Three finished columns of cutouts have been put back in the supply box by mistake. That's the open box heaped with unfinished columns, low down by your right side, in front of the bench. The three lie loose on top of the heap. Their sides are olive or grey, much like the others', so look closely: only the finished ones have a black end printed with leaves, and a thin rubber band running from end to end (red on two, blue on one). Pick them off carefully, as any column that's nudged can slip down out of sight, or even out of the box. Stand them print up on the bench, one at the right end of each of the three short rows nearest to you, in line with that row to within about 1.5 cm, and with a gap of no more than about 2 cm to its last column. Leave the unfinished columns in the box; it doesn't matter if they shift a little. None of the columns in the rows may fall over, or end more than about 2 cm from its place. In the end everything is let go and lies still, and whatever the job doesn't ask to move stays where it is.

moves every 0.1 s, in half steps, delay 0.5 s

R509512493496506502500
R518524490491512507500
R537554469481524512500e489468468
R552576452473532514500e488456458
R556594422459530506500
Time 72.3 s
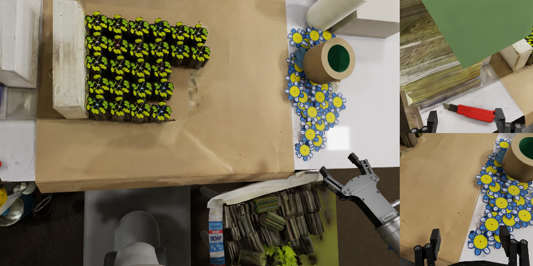C577 R607634244470557576593498537071e593630129 L395604241532558575592498462070e392606127

R553590408455524496500
R544578391450512486500
R533566380447500480500e507388457
R513544382447484480500e512374468
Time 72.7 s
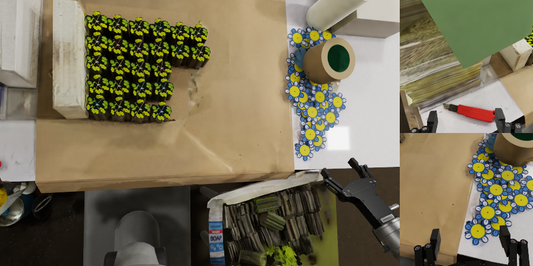C577 R612641241476562575596506525071e591627126 L395604241532558575592498462070e392606127

R496526386447474480500
R492512420462478486500
R492504448474484493500
R496500476488492497500
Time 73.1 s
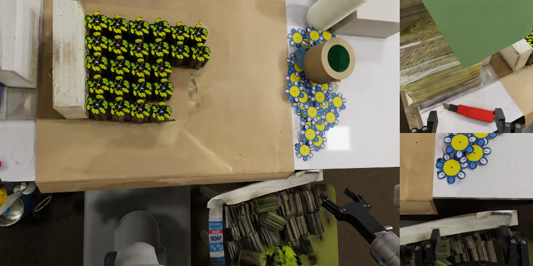C577 R623659219491586550599505510071e590612118 L395604241532558575592498462070e392606127

R498500492e500500500
Re500510500
hold
hold
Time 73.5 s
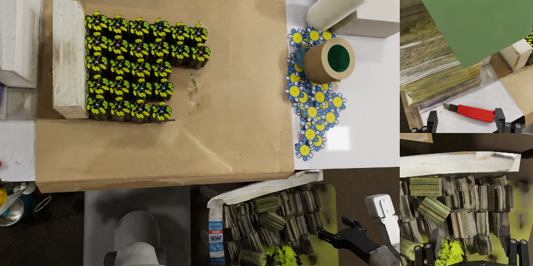C577 R622663202494597524597500523071e592595114 L395604241532558575592498462070e392606127

hold
hold
R503510499505500503491
R505522499510502506491
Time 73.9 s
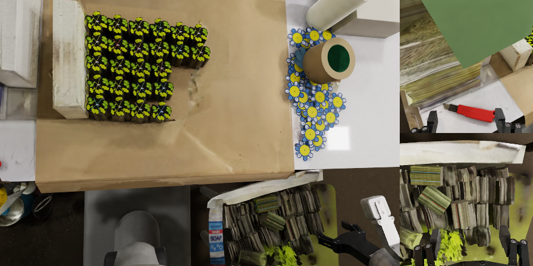C577 R622663201495597522597500525071e592593114 L395604241532558575592498462070e392606127

R509550496525504513494
R509574496536502517500
R510590480537500515500e434578486
R507596469536496510500e441572493
R500594458536496510500
R499590451536496510500
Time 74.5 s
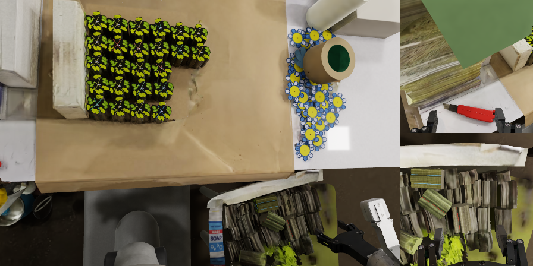C577 R622668201490595531597502526063e588598113 L395604241532558575592498462070e392606127

R498578445534500509500
R496568449534504509500e489528507
R497548463524504507500e507504504
R498534468511502504500
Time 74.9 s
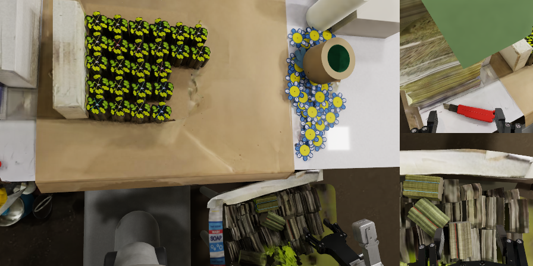C577 R623686196480582554595502531063e577611111 L395604241532558575592498462070e392606127

R502514485
R501506494e507496500
Re505492499
hold
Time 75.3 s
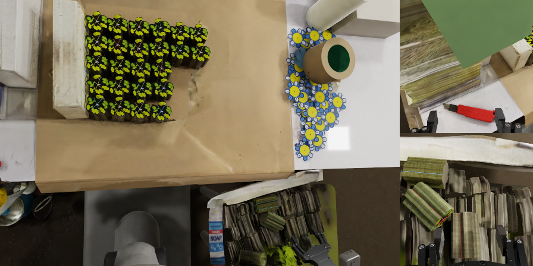C577 R622699186476566571595500531063e573618112 L395604241532558575592498462070e392606127

hold
hold
R498516508498498503500
R494532517496498507500
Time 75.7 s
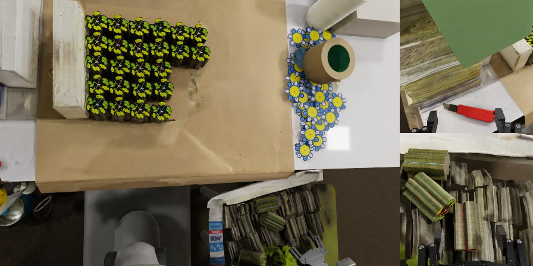C577 R622701185476564573595500531063e574618112 L395604241532558575592498462070e392606127

R495544516
R499550509e531508514
R501540505e531498511
R498530499
R501514498500500500467
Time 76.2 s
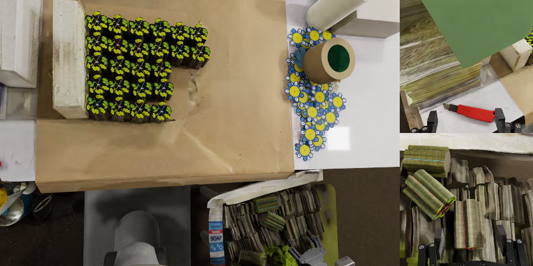C577 R622703185475565572595502532063e575618113 L395604241532558575592498462070e392606127

R501504503502500501467
R507502504501504498477
R511502504501504498490
R510502503501504498490e506496501
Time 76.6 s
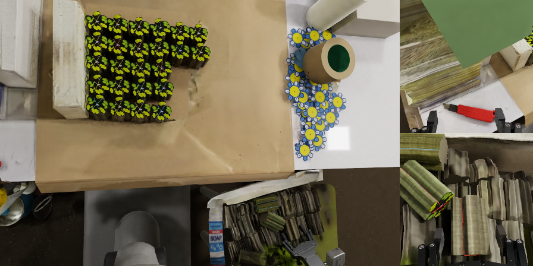C577 R621711187473565572595503532063e580620115 L395604241532558575592498462070e392606127

R510502503499504497490
R506502501
hold
hold
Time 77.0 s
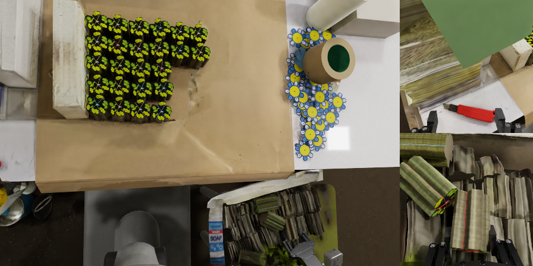C577 R620712186472564571594505533042e580620115 L395604241532558575592498462070e392606127

hold
R507484497
R511466493
R510428506505494496490
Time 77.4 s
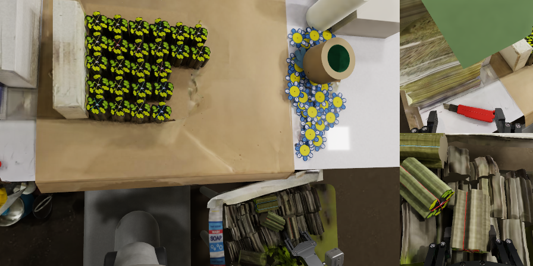C577 R621712187474564572595503532042e581619115 L395604241532558575592498462070e392606127

R508402519509490493490
R481396554516482484490e492454481
R457402584522474478490e485474486
R443404599526470476490
R445404602528470473490
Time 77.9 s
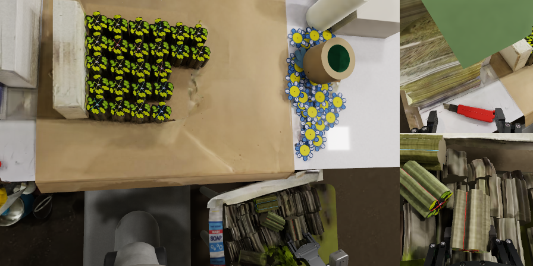C577 R623705187473564572594502533042e581616114 L395604241532558575592498462070e392606127

R440408604531470472490
R437410605532470470490e482536506
R432412606535472470490e484550511
R431408610537472469490
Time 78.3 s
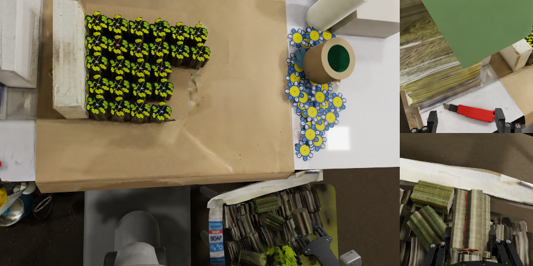C577 R618687199470559575589488545042e579611111 L395604241532558575592498462070e392606127

R425418609538470467490
R420424610540466461490
R409444613542462458490
R402460616543460451490
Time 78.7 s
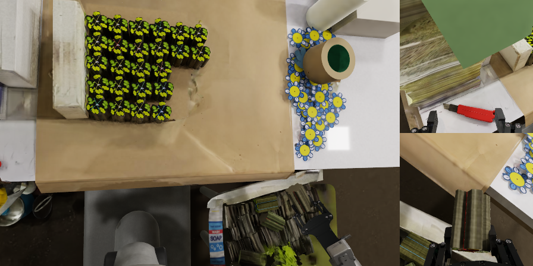C577 R604668222465548580569456557042e577615112 L395604241532558575592498462070e392606127

R397472613544458450490
R395474609546456446490
R397476601545456445490
R398476595543456444490
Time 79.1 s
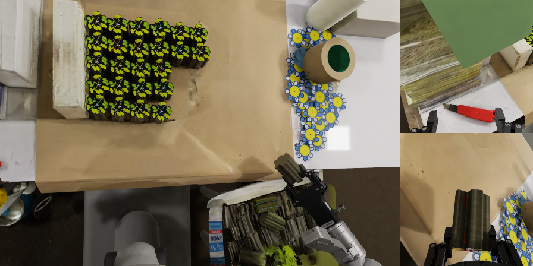C577 R591657240459540582544430556041e579625118 L395604241532558575592498462070e392606127

R402478588543456444490
R403476587541454443490
R407474581542452439490
R408472580544448435490e580484627
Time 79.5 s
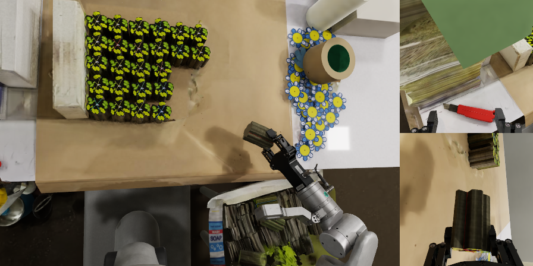C577 R572655262449535579495408538041e584641134 L395604241532558575592498462070e392606127

R416468571541442431490e614440636
R427474559538440422490
R447462550534440425490
R459450541531440430490e573374647
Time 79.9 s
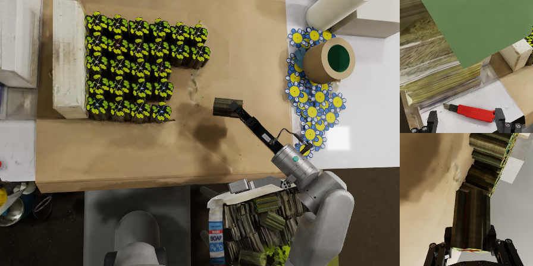C577 R550654280440540569442418497041e591650160 L395604241532558575592498462070e392606127

R480448533524450440490e558368621
R497448524520458444490
R503456518514472462490
R505462515509484477490
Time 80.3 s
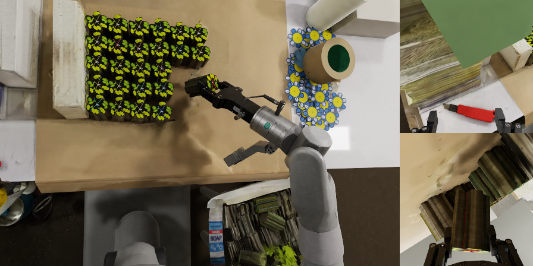C577 R534652291437556553423460450041e606639186 L395604241532558575592498462070e392606127

R507480509504494489490e510458515
R503486507e510472503
R506492506
R502496501
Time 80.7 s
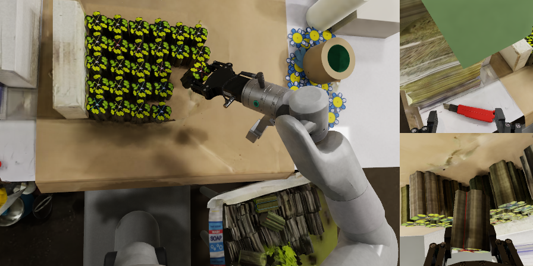C577 R531646294445572543433493426041e614621206 L395604241532558575592498462070e392606127

hold
hold
hold
hold
